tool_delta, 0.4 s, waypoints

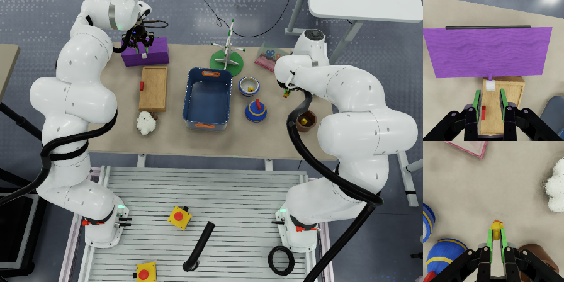R 365 1080 703, 1 100 1, 98 -1 -20, 16. L -296 1017 872, 0 100 0, 99 0 11, 36. Camera 1149, 2 92 39, 100 -2 0

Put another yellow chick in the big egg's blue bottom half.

R506446445500499505484 L500500500500500500499
